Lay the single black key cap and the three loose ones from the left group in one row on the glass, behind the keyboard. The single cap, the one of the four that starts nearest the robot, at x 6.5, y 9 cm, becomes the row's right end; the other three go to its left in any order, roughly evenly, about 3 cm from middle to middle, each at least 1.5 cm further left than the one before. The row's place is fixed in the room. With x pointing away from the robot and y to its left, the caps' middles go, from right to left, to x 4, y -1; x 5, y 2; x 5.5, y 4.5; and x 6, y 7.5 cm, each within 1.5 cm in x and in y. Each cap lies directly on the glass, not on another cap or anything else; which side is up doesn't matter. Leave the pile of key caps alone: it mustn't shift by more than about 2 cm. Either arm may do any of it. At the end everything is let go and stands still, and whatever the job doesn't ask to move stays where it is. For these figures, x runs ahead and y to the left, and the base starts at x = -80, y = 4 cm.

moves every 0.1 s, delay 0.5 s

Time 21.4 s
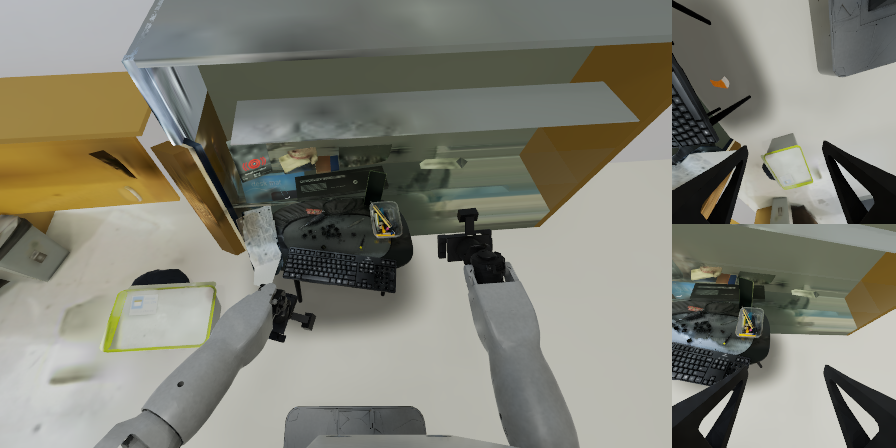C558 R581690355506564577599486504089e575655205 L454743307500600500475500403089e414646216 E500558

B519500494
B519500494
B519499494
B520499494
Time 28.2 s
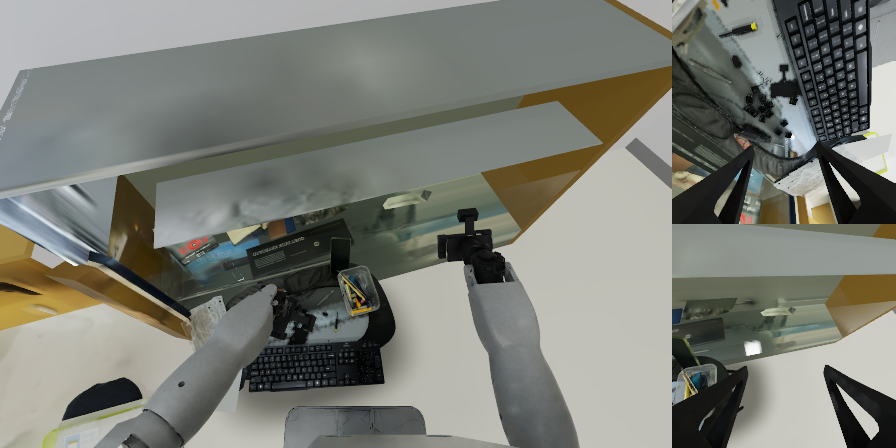C558 R586688359505564577599486505089e582653209 L460743309501600501471501404064e421644217 E500558

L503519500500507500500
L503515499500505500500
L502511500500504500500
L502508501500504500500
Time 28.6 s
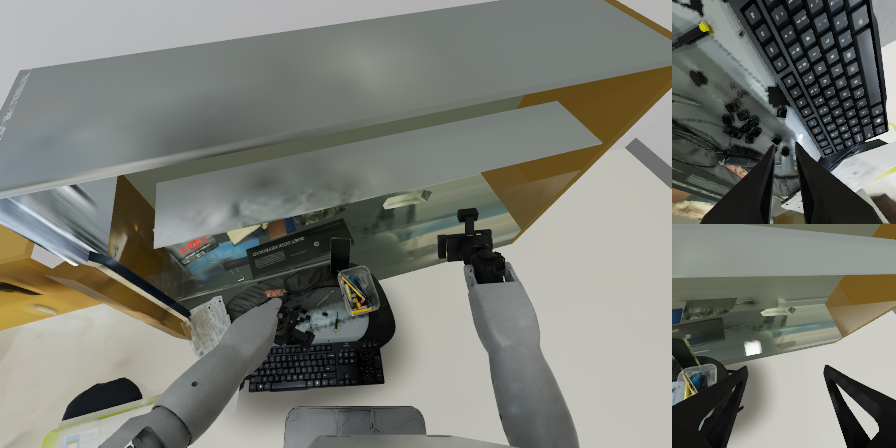C558 R586688359505564577599486505089e582653209 L460755304500600500456500410024e423644219 E500558

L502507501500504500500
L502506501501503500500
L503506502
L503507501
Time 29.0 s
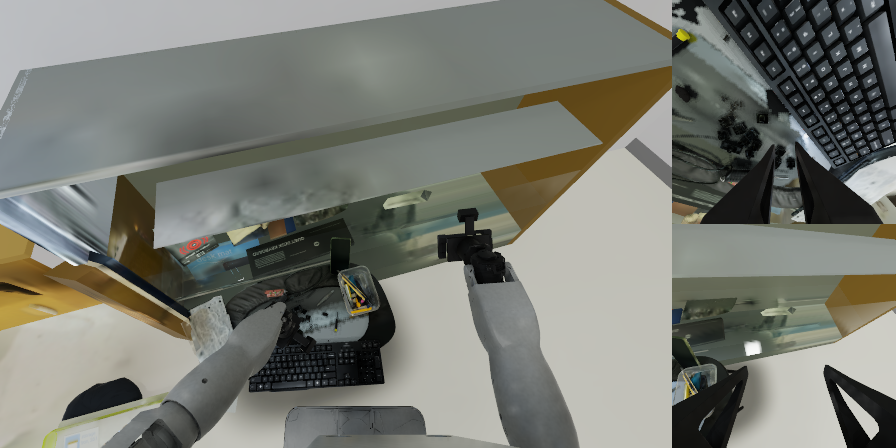C558 R586688359505564577599486505089e582653209 L461762304500600500449500414024e426645222 E500558

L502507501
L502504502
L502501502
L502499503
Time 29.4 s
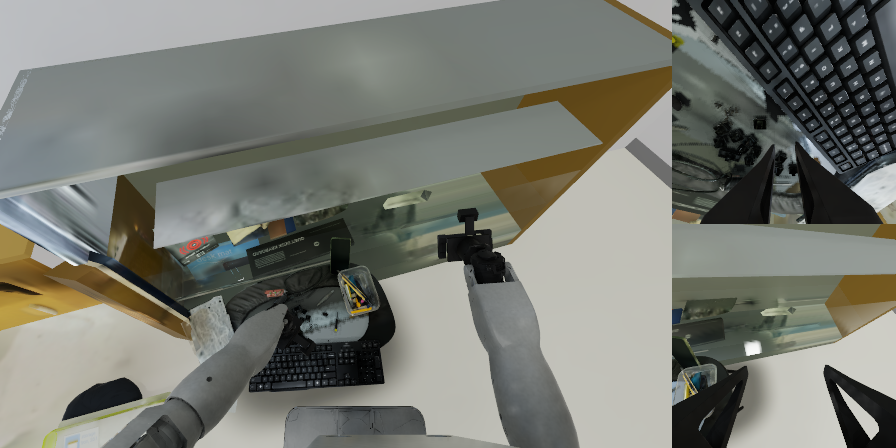C558 R586688359505564577599486505089e582653209 L461765303500600500445500416024e427645223 E500558

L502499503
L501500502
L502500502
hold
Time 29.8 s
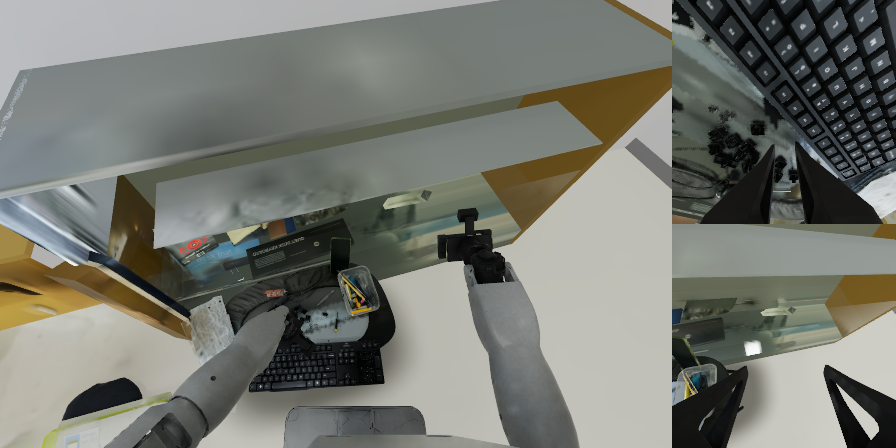C558 R586688359505564577599486505089e582653209 L461767303500600500445500416024e428646224 E500558

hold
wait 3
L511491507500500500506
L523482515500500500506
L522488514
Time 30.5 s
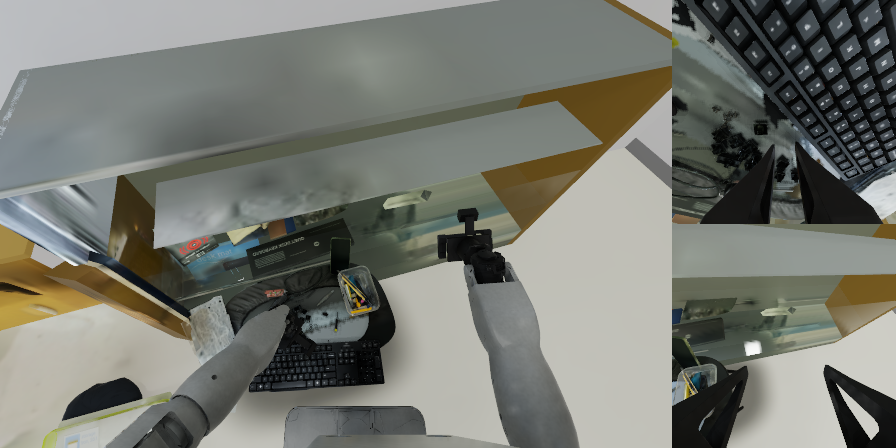C558 R586688359505564577599486505089e582653209 L462767304500600501445501416024e429646224 E500558

L517497512
L507505504
L501505500
L499506498
L498507499
L497508499
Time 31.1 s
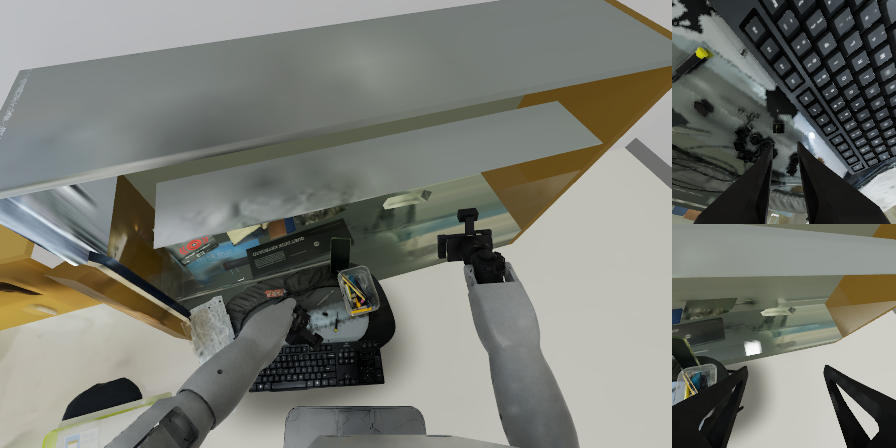C558 R586688359505564577599486505089e582653209 L468763308501600501445501417029e431646226 E500558

L501504500
L503501501
L502500500
hold
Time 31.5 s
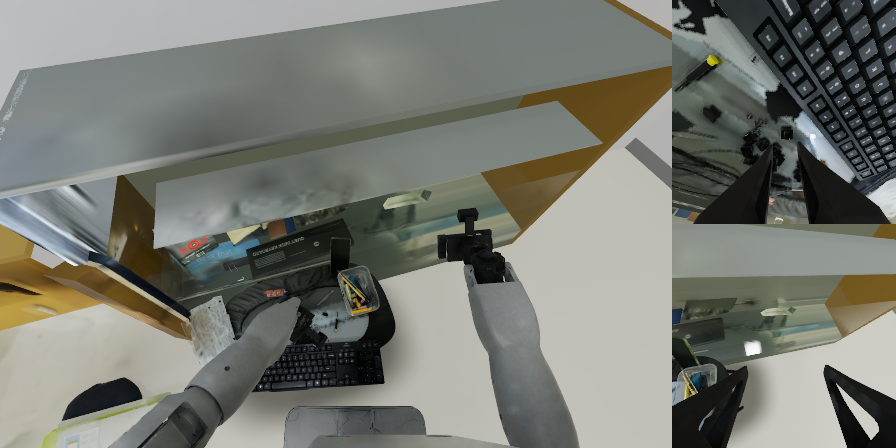C558 R586688359505564577599486505089e582653209 L469765309500600501445501417029e433647228 E500558

hold
hold
L500505500
L500510500
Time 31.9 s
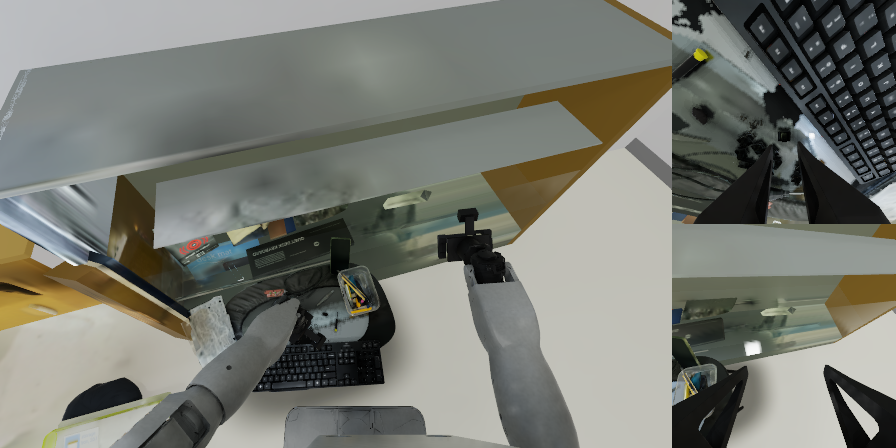C558 R586688359505564577599486505089e582653209 L469767309500600501445501416029e434647228 E500558

L501514500
L503514500
L503509500
L502504501
L501501501500500500480
L500500501500500500480
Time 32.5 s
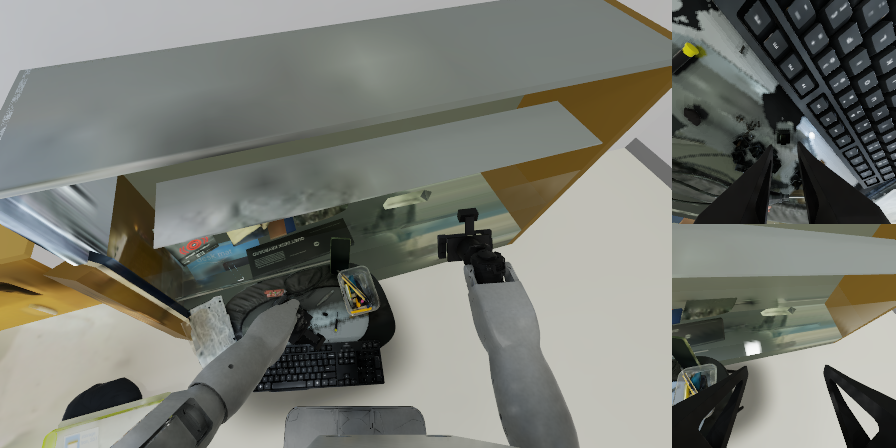C558 R586688359505564577599486505089e582653209 L468770308500600501445501416029e436647229 E500558

L501500500500500500490
L501500500500500500494
L501500500500500500494
L501500500500500500494
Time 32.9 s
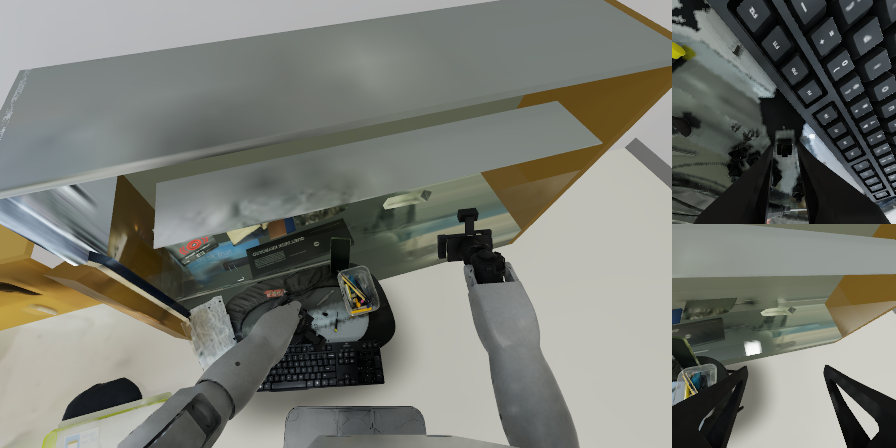C558 R586688359505564577599486505089e582653208 L468773309500600501445501416025e438647231 E500558

L500495500500500500504
L500490500
L499487499
L497487498
L493493495
L493497495
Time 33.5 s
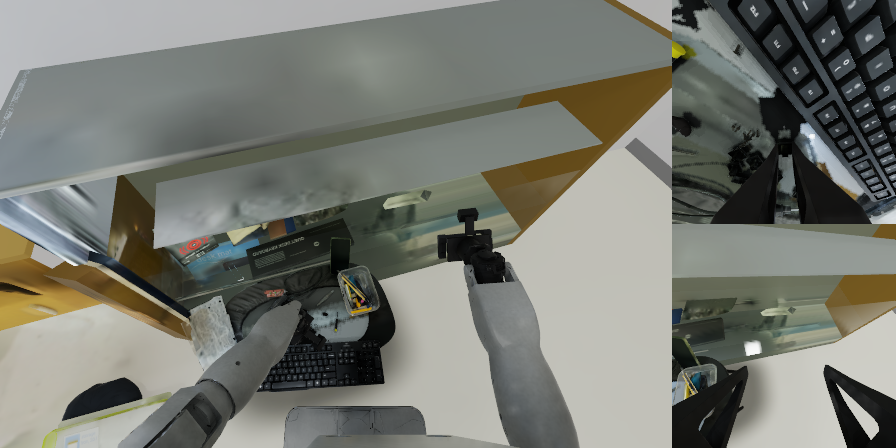C558 R586688359505564577599486505089e582653209 L469773309500600501445500416016e438647231 E500558

L496499496
L498500496
L497500497
L497501497
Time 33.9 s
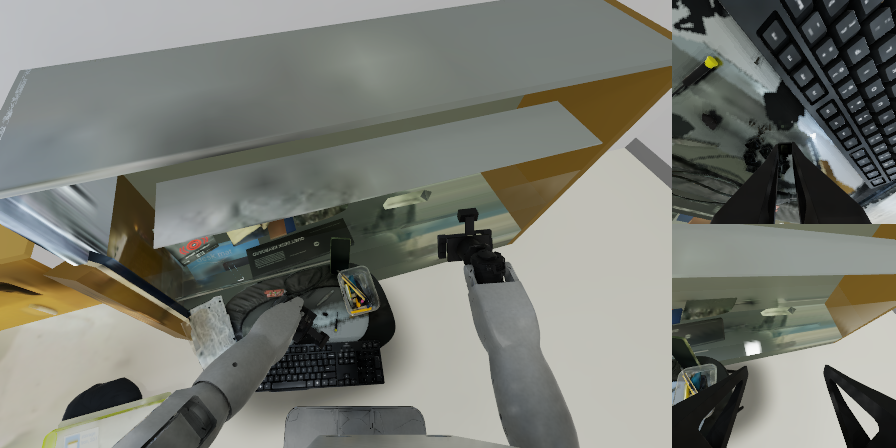C558 R586688359505564577599486505089e582653209 L470767310500600501444501417016e436647230 E500558

L496501497
L496501497
L497501497
L498501498
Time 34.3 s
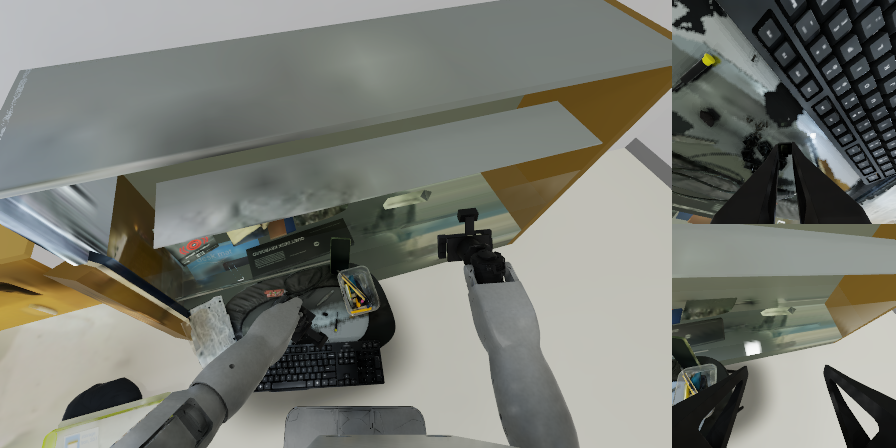C558 R586688359505564577599486505089e582653209 L470767309500600501444501417016e435647229 E500558

hold
hold
hold
L507499499500493500500
L513498498500486500500
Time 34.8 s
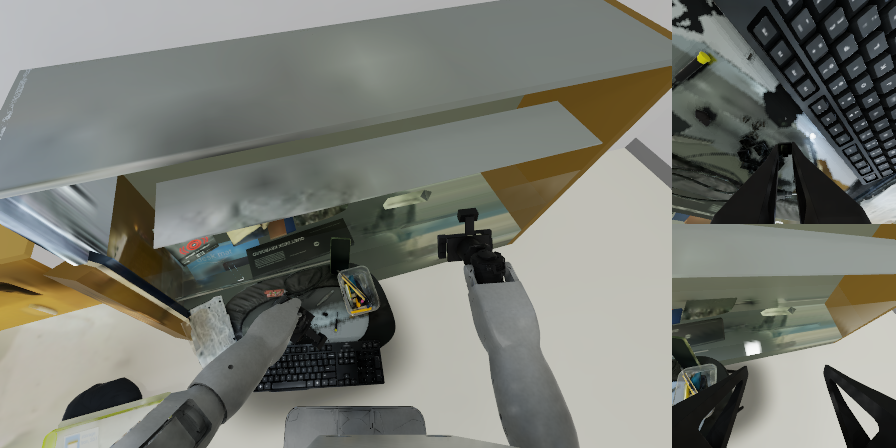C558 R586688359505564577599486505089e582653209 L469767309500600501444501417016e435647229 E500558

L520499496500483499500
L531500494500484498500
L532501493499484498500
L529502494499484499500
L526503496500483499500
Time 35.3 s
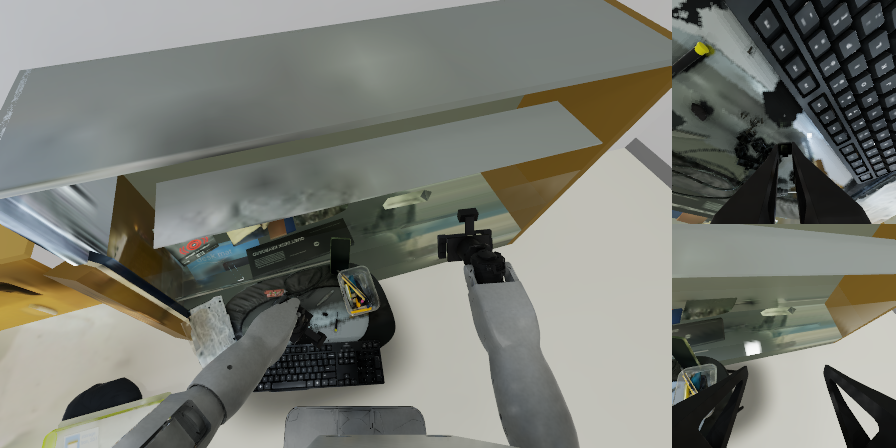C558 R586688359505564577599486505089e582653209 L468767309498600501451500413016e436647228 E500558

L526503496500484499500
L518504495500491499500
L516504495500491500500
L514504498500487500500
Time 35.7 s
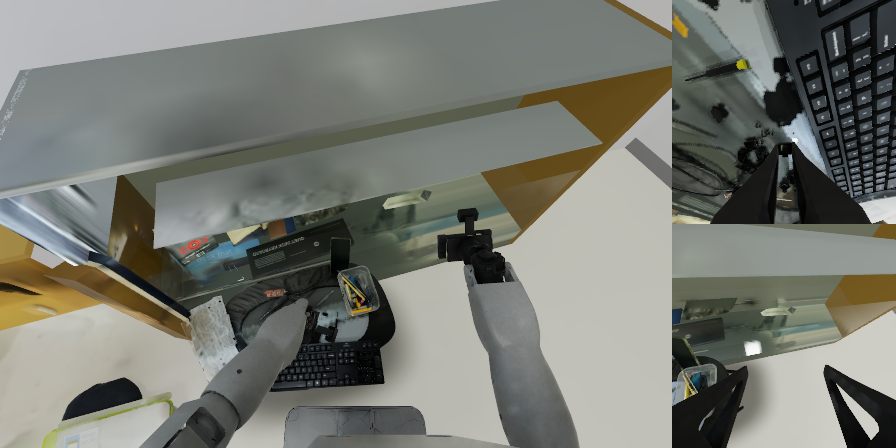C558 R586688359505564577599486505089e582653209 L478766308499600501476501403016e443650225 E500558

L512503498500490500500
L511506497500495499500
L509507498500497499500
L506507498500497500500
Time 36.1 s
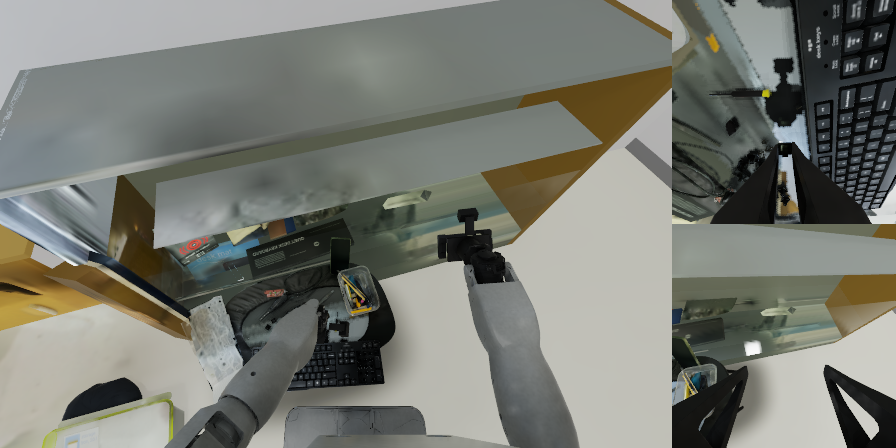C558 R586688359505564577599486505089e582653209 L485767307500600501494501400016e451651224 E500558

L503507501
L503507502
L503507502
L503503505501500499514
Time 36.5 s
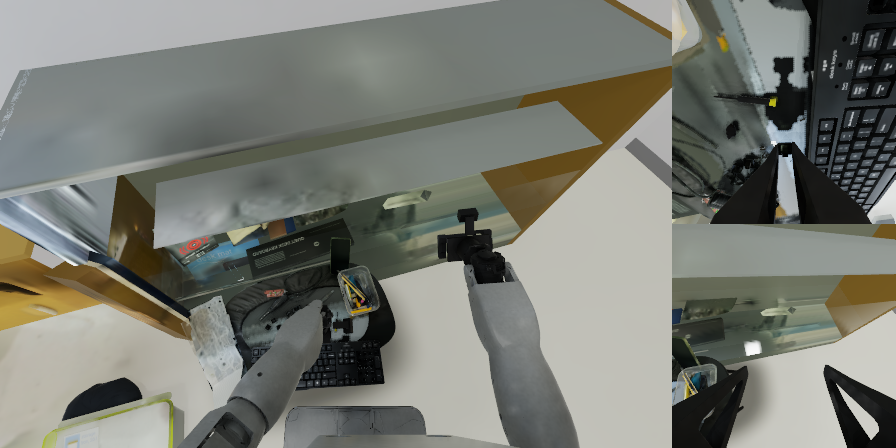C558 R586688359505564577599486505089e582653209 L487768307500600501504501400016e455651224 E500558

L503500506501500499510
L502499505501500500506
L502499504
L503499504
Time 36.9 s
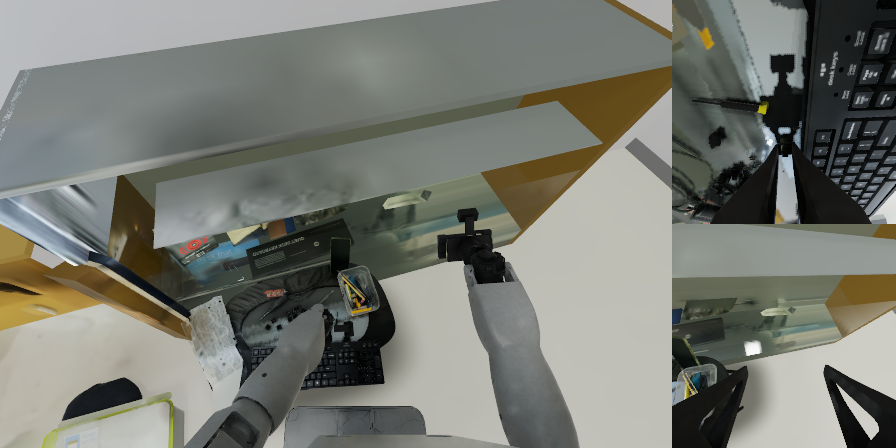C558 R586688359505564577599486505089e582653209 L488772305499600500507500400016e457652224 E500558

L503499504
L502499503
hold
hold
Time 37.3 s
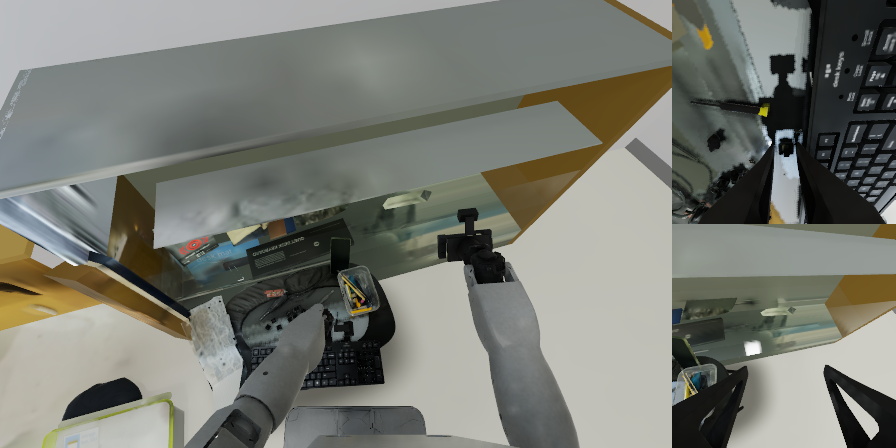C558 R586688359505564577599486505089e582653209 L488773305499600500507500400026e458651225 E500558

hold
L497493501500498500500
L495486502500496500500
L482484504500493500500
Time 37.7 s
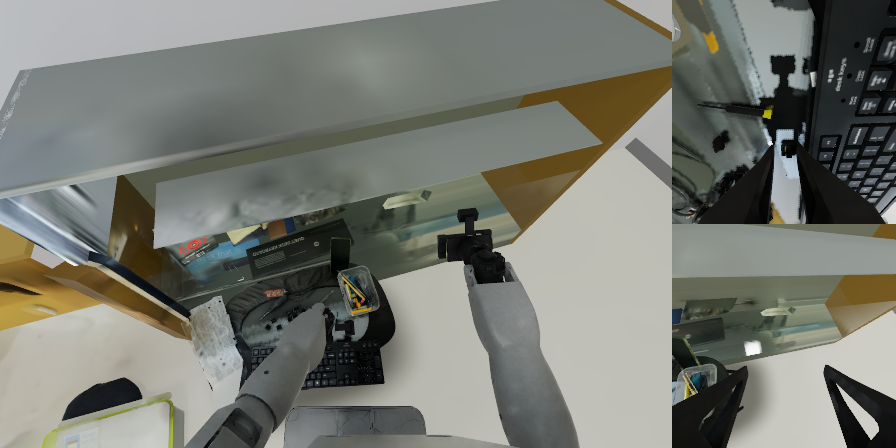C558 R586688359505564577599486505089e582653209 L488772306500600501507501400026e458651225 E500558

L468487504500492500500
L464491502499493501500
L462494502499493501500
L465495503499493500500
L463494505499493500500
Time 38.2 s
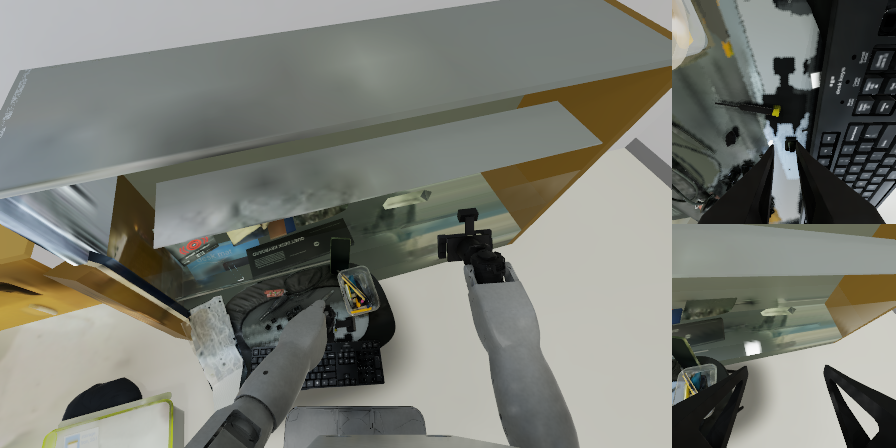C558 R586688359505564577599486505089e582653209 L489768308500600502511502401026e457651224 E500558

L475496503499496500500
L471498503499495501500
L468498505499494500500
L462498508499493500500
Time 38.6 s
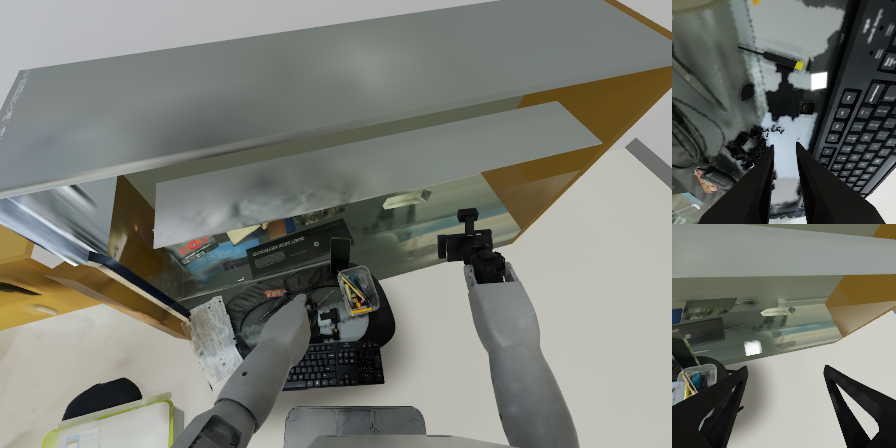C558 R586688359505564577599486505089e582653209 L476764311500600502521502402026e451651223 E500558

L472499505499495501500
L473500505500495501500
L477501505500494500500
L479502504499494500500
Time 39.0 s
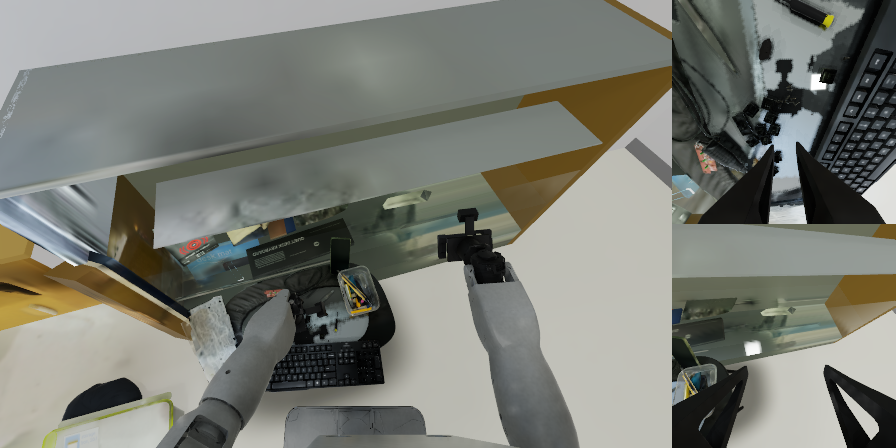C558 R586688359505564577599486505089e582653209 L464762314501600501530501404026e446650223 E500558

L482501505500496500500
L489500504
L491502502500498500500
L491505501
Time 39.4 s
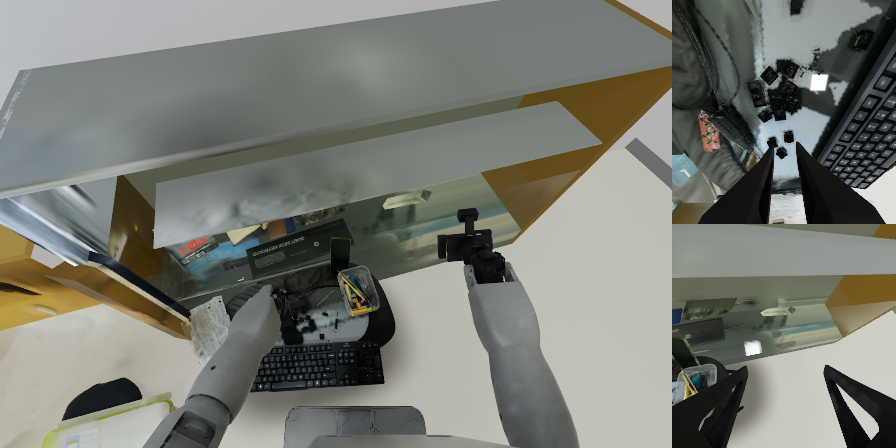C558 R586688359505564577599486505089e582653209 L454762316499600501536501407026e443650224 E500558

L491505502500498500500
L493504503
L496505502
L498507500
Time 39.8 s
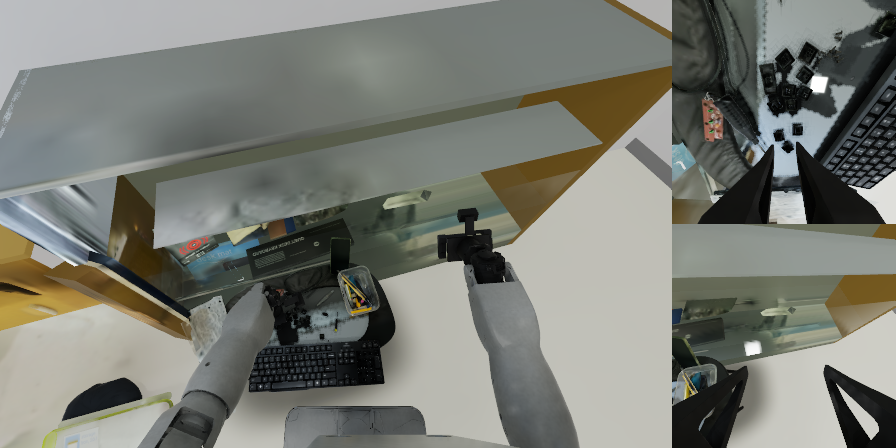C558 R586688359505564577599486505089e582653209 L449763317500600501541501409026e442649226 E500558

L499507500
L502504500
L502501501
hold
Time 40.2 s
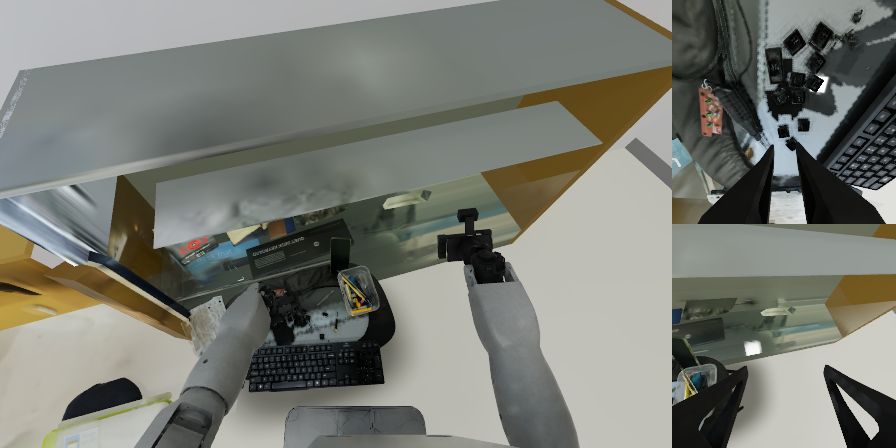C558 R586688359505564577599486505089e582653209 L445765318499600501542501409026e442649228 E500558

hold
hold
hold
L500505500
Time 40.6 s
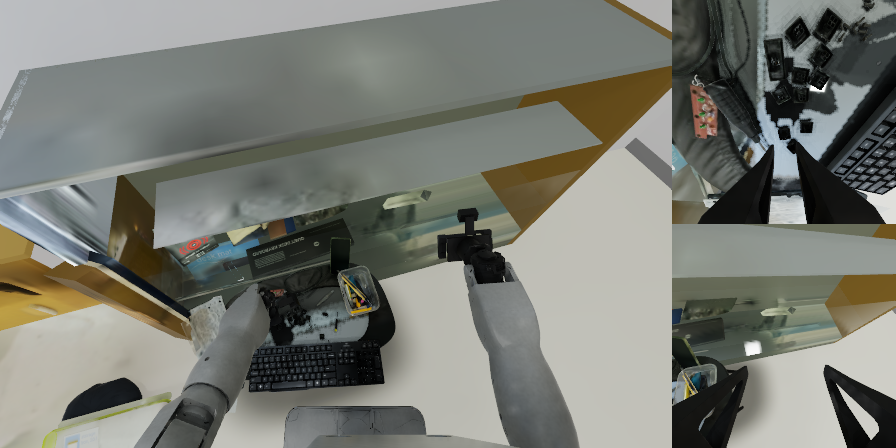C558 R586688359505564577599486505089e582653209 L444767318499600501543501409026e443649229 E500558

L501511500
L502514500
L503514501
L503509502
L502504501
L500501501500499500484
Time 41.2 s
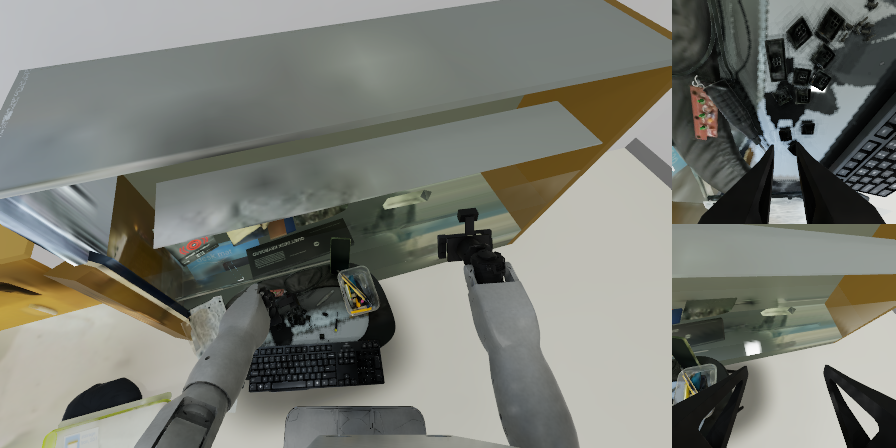C558 R586688359505564577599486505089e582653209 L444768318499600501543502410026e444649230 E500558

L500500501500499500484
L500500500500500500492
L501500500500500500494
L500500499500500500494
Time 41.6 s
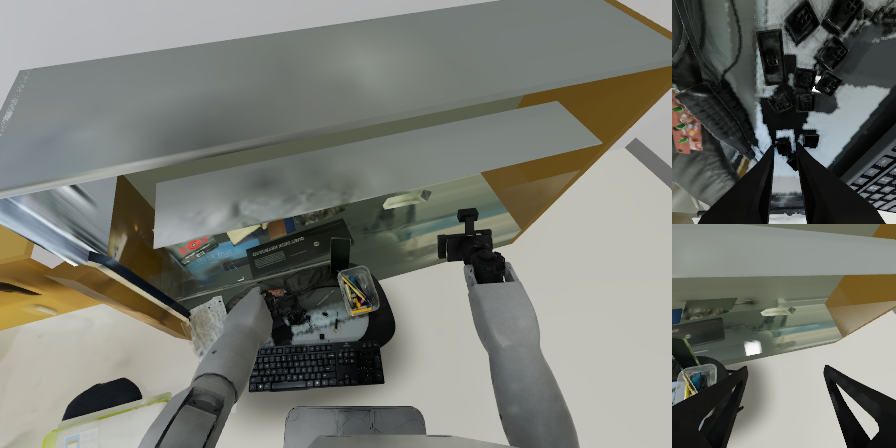C558 R586688359505564577599486505089e582653209 L444773318499600501543501410026e447648234 E500558

L500500499500500500494
L500496499499500500504
L500491499
L499487500
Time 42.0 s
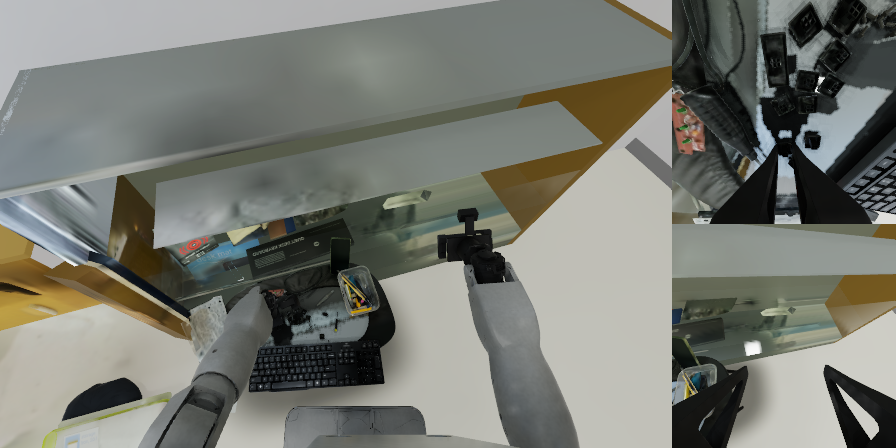C558 R586688359505564577599486505089e582653209 L445773319499600501543501410017e447648235 E500558

L497487498
L493492495
L494496494
L497499495
L499500496
L498501497
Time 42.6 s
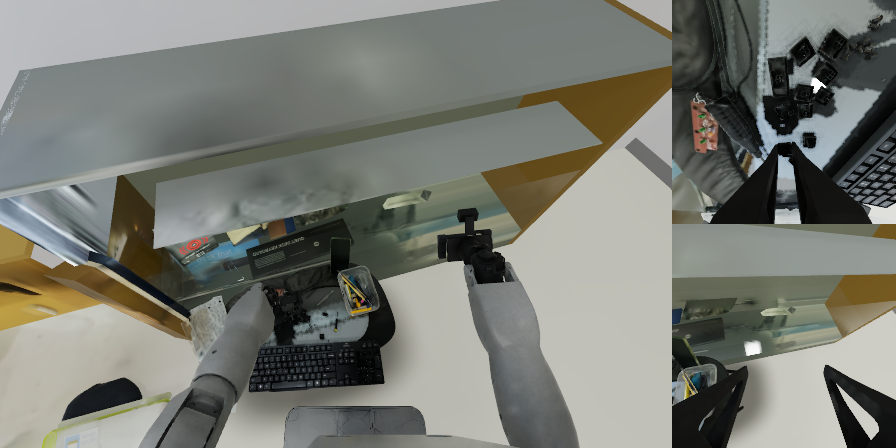C558 R586688359505564577599486505089e582653209 L447769320501600501543501410017e446649233 E500558

L498501497
L498501497
L498500497
L499501497
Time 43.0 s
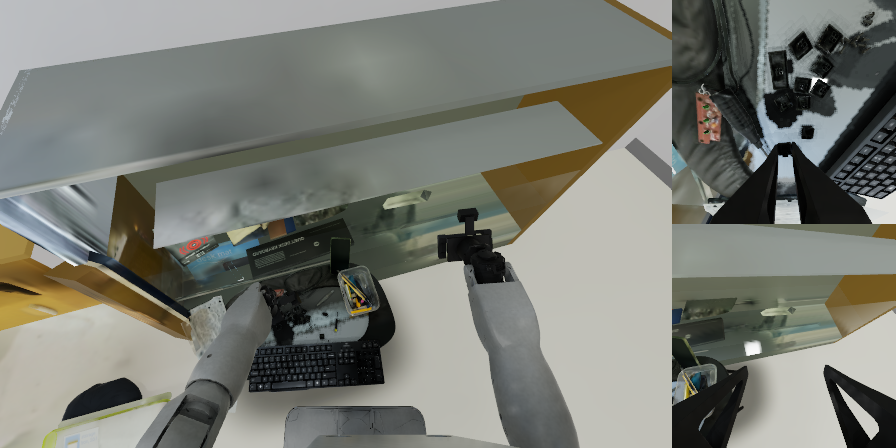C558 R586688359505564577599486505089e582653209 L446767319500600501544501410016e444649231 E500558

L498501498
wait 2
L514498495500505500500
L528497490500510500500
L524498490500507499500
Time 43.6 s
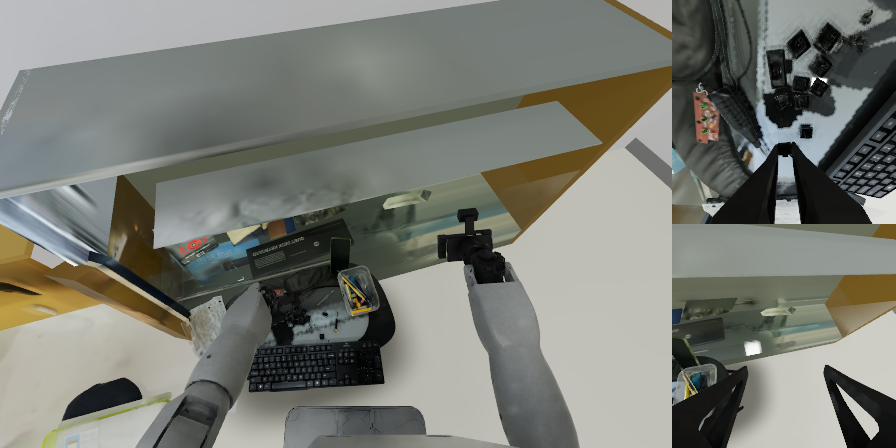C558 R586688359505564577599486505089e582653209 L446767319500600501544500410016e444649230 E500558

L525500489500506499500
L530499489501507500500
L535499489500508500500
L536502487499508499500
L538502488500509499500
L535502490501508499500
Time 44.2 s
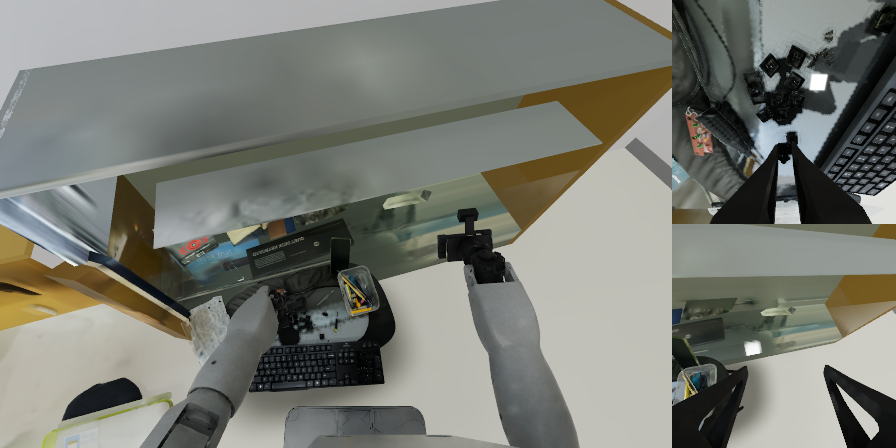C558 R586688359505564577599486505089e582653209 L452766316499600500535500406016e444649227 E500558

L532503490500507499500
L526504491500507499500
L522503494500507499500
L517502496500505499500
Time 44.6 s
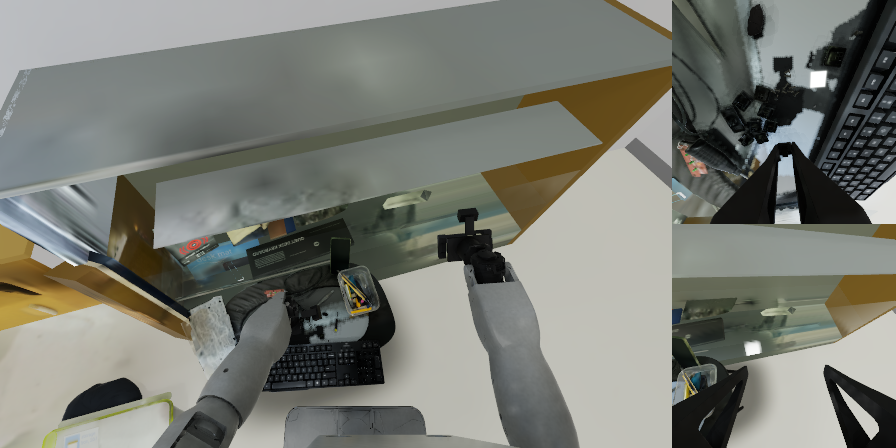C558 R586688359505564577599486505089e582653209 L464767311499600500524500403016e446650224 E500558

L514504498501504500500
L511505500501503500500
L511505499
L508503501500502499500
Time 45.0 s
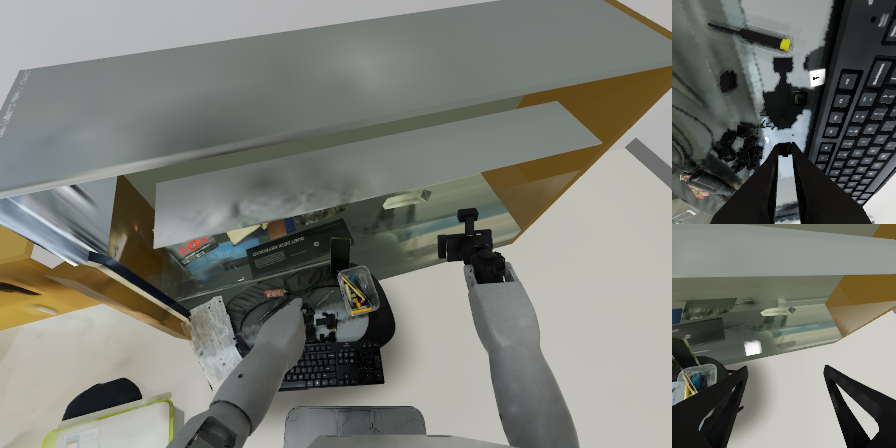C558 R586688359505564577599486505089e582653209 L475768307499600500514500401016e449651222 E500558

L506503505
L503505506
L503505506
L504503504501500500514
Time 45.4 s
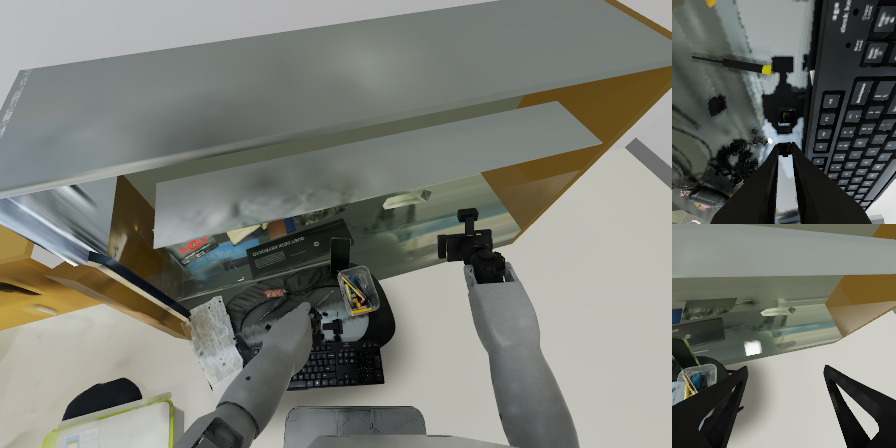C558 R586688359505564577599486505089e582653209 L480770305499600500509500400016e451651222 E500558

L504501504501500499510
L503499504501500499506
L503499504
L503499504
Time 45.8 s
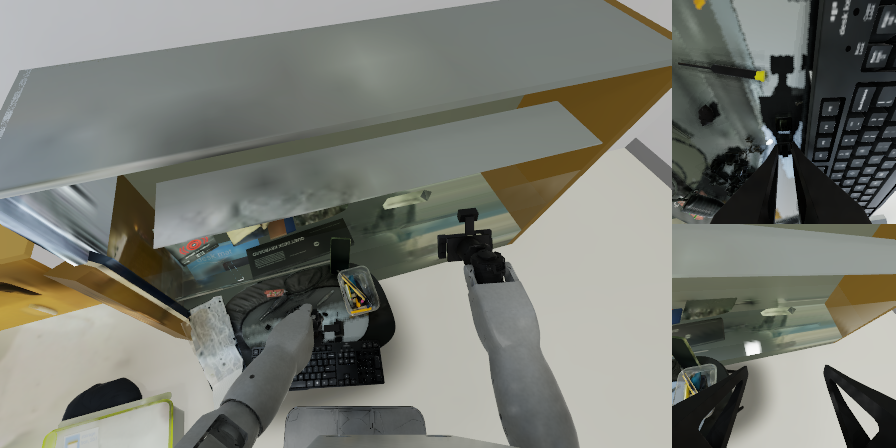C558 R586688359505564577599486505089e582653209 L480772305499600500508500400016e453651223 E500558

L503499504
L502499503
L502499502
hold
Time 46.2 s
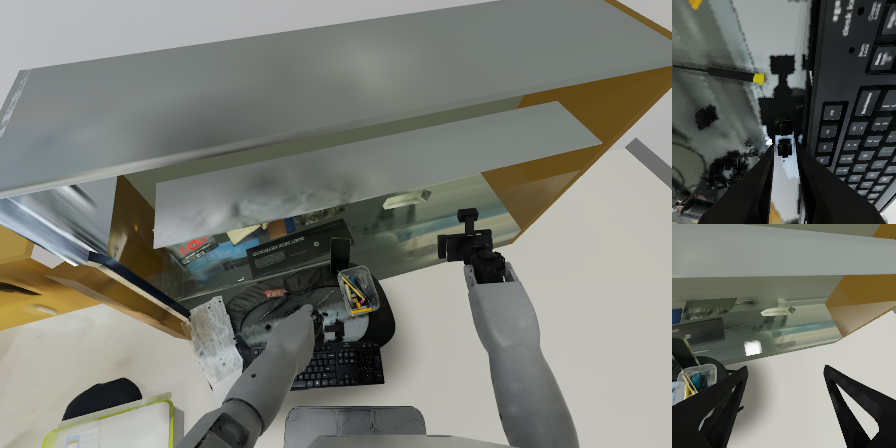C558 R586688359505564577599486505089e582653209 L480773305500600500507500400026e453651224 E500558

hold
L498493501500504500500
L495486502500508500500
L482483503500513500505
L464485504500516501505
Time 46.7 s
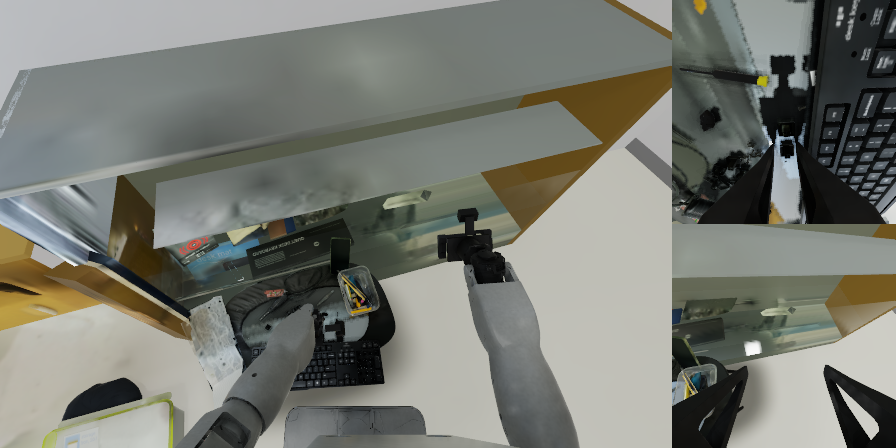C558 R586688359505564577599486505089e582653209 L481773305500600500507500400026e453651224 E500558

L461490503500512503500
L458493503500511503500
L463493503500513501500
L463491506500513501500
L459492509500513501500
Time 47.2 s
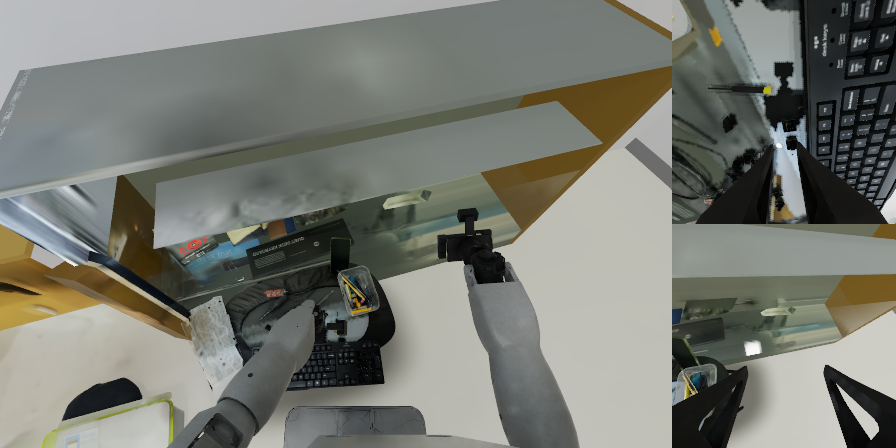C558 R586688359505564577599486505089e582653209 L480766308503600501490501400030e447650223 E500558

L456494509500514501500
L455496508500513502500
L460498507501512502500
L469500505500512501500
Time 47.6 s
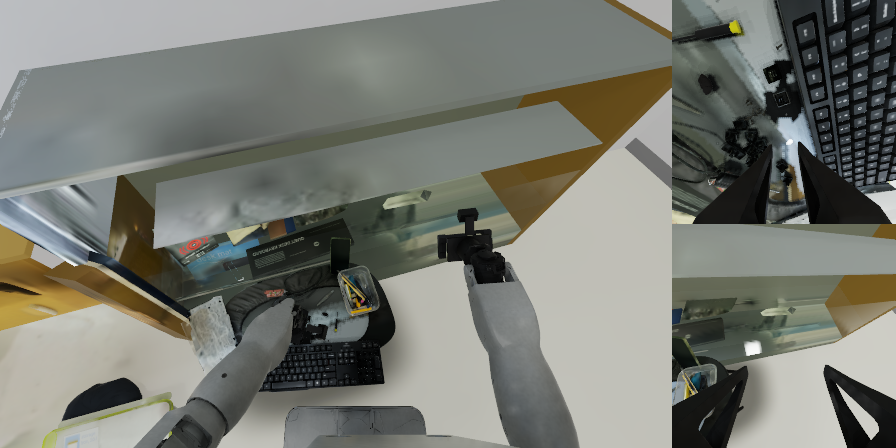C558 R586688359505564577599486505089e582653209 L466764308501600500474501403030e435648223 E500558

L474501503500510501500
L478501504500508501500
L487500502500504501500
L490503501500503501500
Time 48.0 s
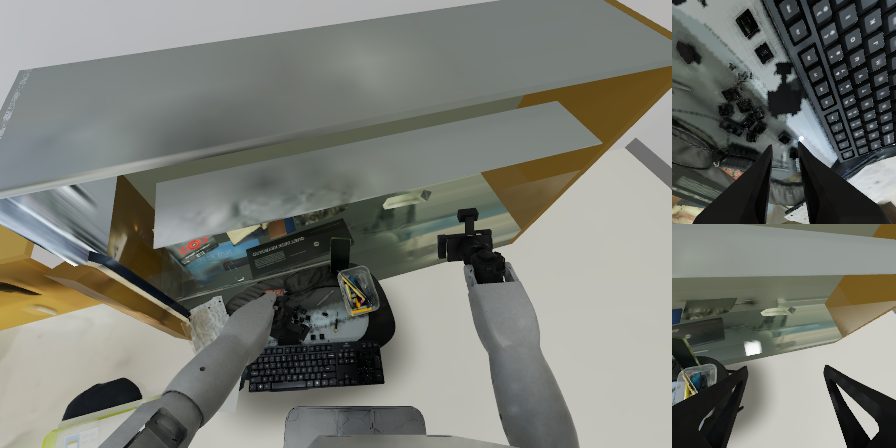C558 R586688359505564577599486505089e582653209 L451762311502600501456501410030e426645226 E500558

L490505500500503501500
L489505500500503501500
L491504502500503501500
L493505501
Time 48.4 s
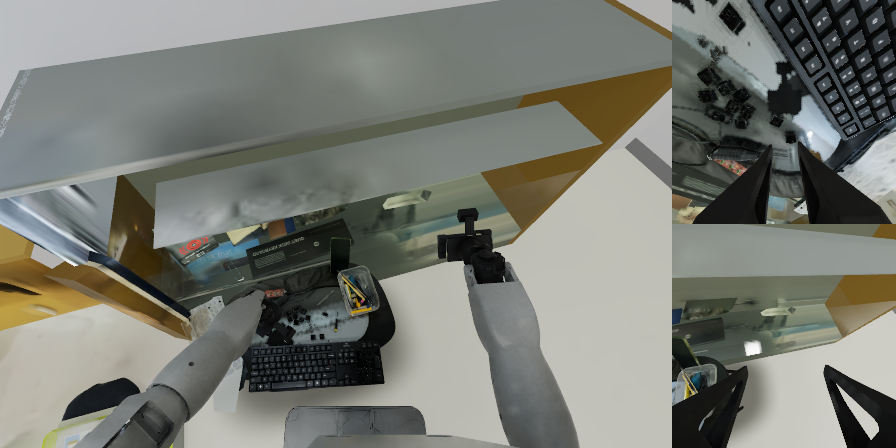C558 R586688359505564577599486505089e582653209 L445762312502600500446501416030e422643228 E500558

L495506501
L498507500
L499505499
L502502499
